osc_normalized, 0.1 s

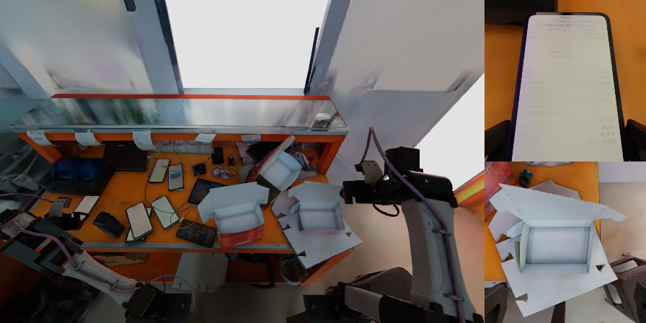R 274 -354 311, 50 0 -87, 0 -100 0, 90. L 307 743 71, 68 -7 -73, -2 -100 7, 81. Camera -74 18 846, 67 1 -74, 1 -100 0

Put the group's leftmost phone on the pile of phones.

[0.000, 0.000, 0.000, 0.000, 0.000, 0.000, -1.00, -0.003, -0.103, 0.103, 0.002, -0.003, 0.077, -0.48]
